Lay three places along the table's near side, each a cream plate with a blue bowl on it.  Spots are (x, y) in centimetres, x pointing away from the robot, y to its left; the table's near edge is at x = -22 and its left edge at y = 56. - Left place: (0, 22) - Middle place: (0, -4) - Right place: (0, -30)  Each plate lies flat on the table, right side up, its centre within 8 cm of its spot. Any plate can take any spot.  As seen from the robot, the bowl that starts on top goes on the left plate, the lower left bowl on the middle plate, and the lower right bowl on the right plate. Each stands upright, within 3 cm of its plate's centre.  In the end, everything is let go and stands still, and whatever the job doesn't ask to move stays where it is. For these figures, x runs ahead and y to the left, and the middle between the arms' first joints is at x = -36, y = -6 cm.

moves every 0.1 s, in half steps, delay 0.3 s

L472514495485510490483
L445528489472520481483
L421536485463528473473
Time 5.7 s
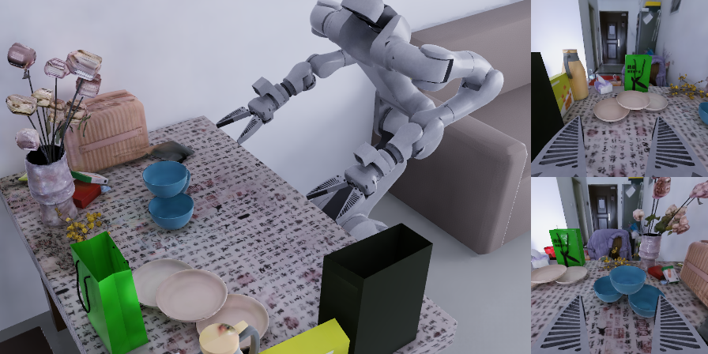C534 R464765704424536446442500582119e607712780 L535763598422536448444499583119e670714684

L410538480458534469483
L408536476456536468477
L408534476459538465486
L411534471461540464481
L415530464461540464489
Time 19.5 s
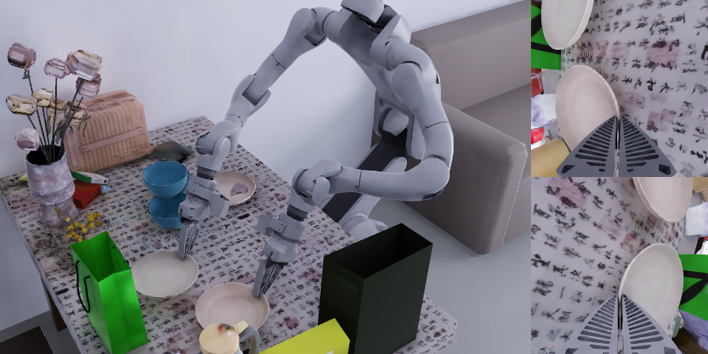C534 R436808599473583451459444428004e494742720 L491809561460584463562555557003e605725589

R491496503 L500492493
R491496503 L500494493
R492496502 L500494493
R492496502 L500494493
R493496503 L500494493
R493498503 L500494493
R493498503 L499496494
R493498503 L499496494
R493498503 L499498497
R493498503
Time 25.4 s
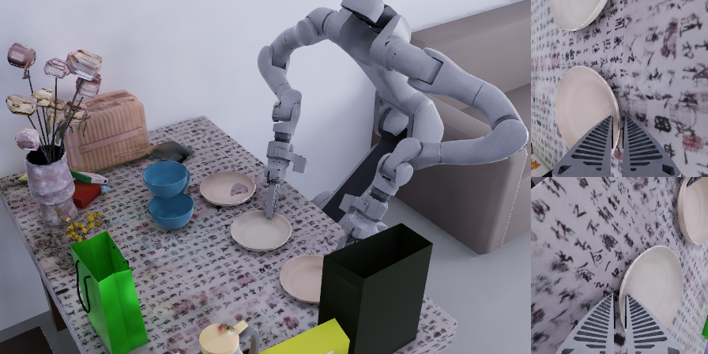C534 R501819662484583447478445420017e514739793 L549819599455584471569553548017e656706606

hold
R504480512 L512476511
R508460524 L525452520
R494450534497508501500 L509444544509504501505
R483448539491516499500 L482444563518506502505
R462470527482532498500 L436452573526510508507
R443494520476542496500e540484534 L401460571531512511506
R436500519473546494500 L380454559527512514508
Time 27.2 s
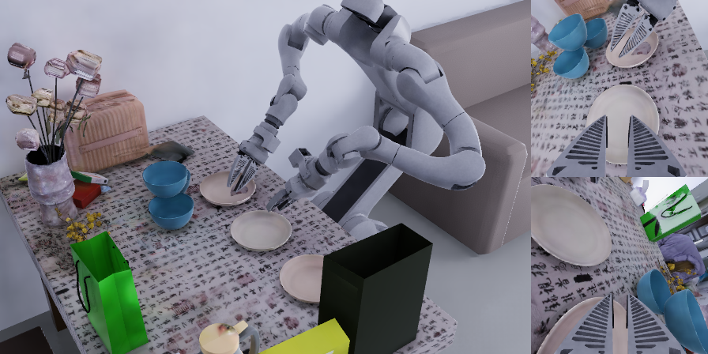C534 R464801682446556437426433504024e540727810 L494791645445577533577531555038e619725594

R446476572466538475505 L373450566520516506500
R446470577466534475507 L374450564518516505500
R443466580467534473505 L379454568517516504500
R444464586467534473507 L378454569517516504500e366474516
R443460587466532475506 L380456573518516502500e368460519
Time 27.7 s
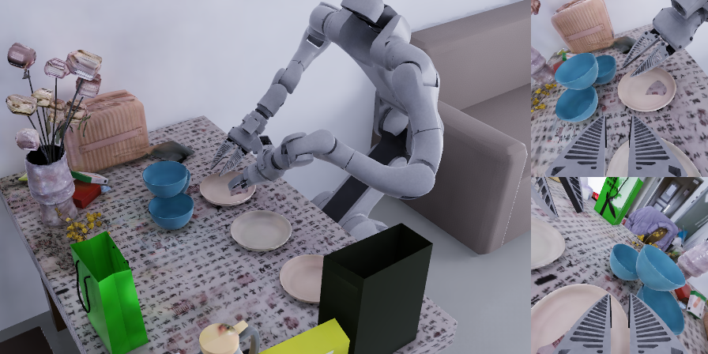C534 R450793700438551440421459546033e560727809 L465783662450568553584523550040e588731596

R444460586468530476508 L379458561512514503500
R448460583470526477505 L384462564511516502500
R461470565478520483505 L421492553509510501500
R470478547485514487500 L453516538503504502500
R483486522492508494500 L482520519e480490511
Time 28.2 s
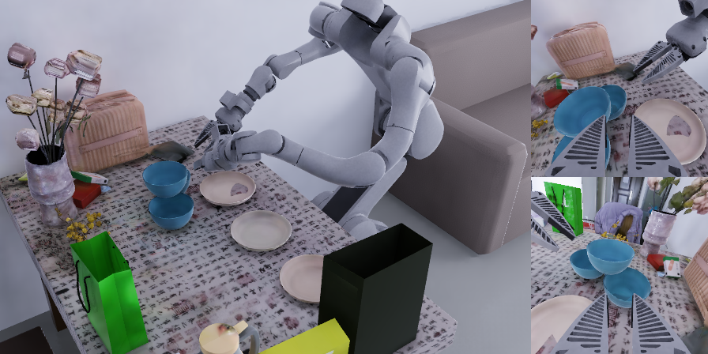C534 R438785719435550443430491571041e569729805 L440777678457562566589517542040e563727601

R493494507 L492504504e493490500
R497496501 L495496494
R498496499 L496498495
R497496498 L496498495
R497496498 L497498498
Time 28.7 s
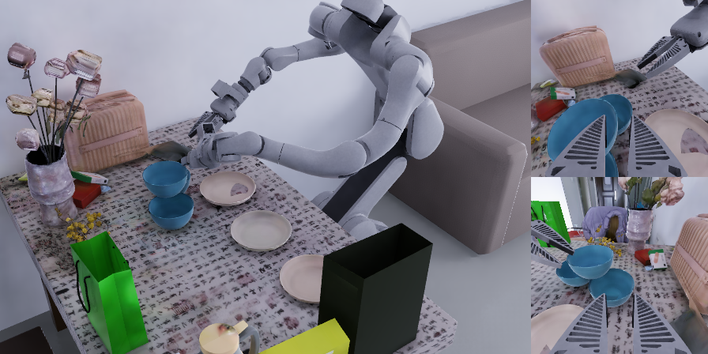C534 R434782726434550444435500576043e569731803 L435779683459560568590517540040e553723606

R498496499 L497498498
R499496497 L497498498
R499496497 L497498498
R498498499 L497498498
L497498498
L497498498
hold
L489516505
L480534511
L483540515
L485536514
L489530512500500500489
L492524512500500500489
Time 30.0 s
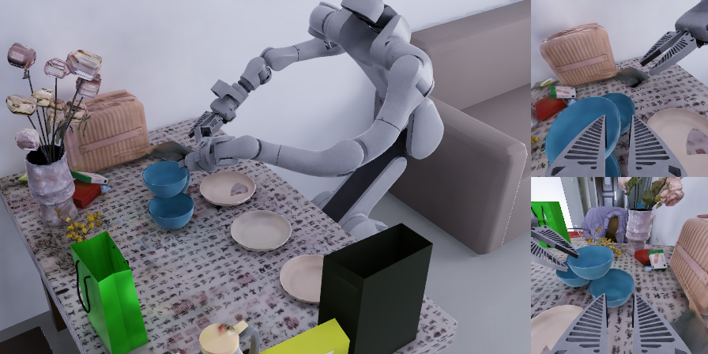C534 R434782726434549444435500576043e569731803 L431785685458560568590517541040e551723609

L494522508499502502484
L494522508499502502490
L495514504498500499478
L499506502498500499483
L501504498498500499495
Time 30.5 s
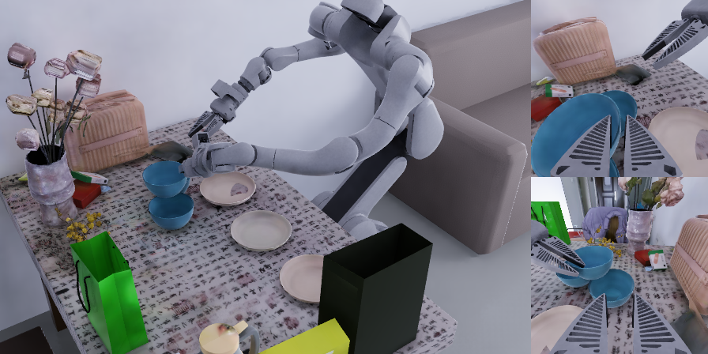C534 R434782726434549444435500576043e569731803 L429790687458559569590517540012e548723612

L501504498498500499495
L501504498498500499495
L503488499
L503472499
L502460497
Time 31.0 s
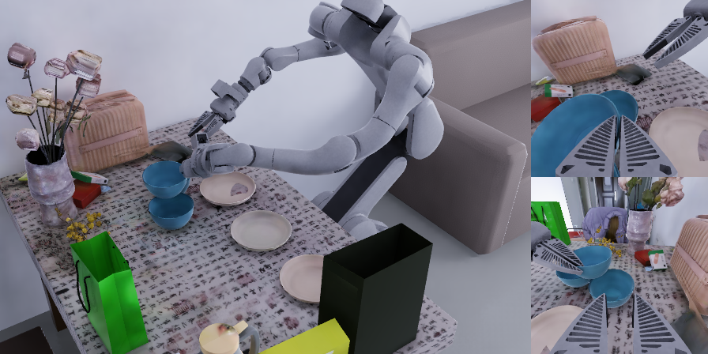C534 R434782726434549444435499576043e569731803 L429790687458559569590517540006e547723612

L501458496
L499458497
L501460498
L501476498
L501492498e500488490
